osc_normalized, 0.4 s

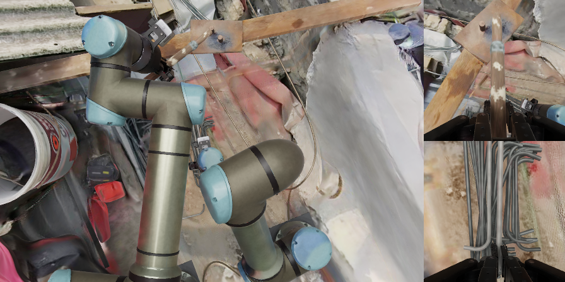R 378 -34 -17, 12 2 -99, -17 -99 -4, 6. L 570 -9 531, 9 -31 -95, -95 -31 1, 22. Camera 172 21 1499, 18 -7 -98, -37 -93 0

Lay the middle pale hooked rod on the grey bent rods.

[0.018, 0.002, -0.132, 0.000, 0.000, 0.003, 1.00, 0.000, 0.000, 0.000, 0.000, 0.000, 0.000, 1.00]
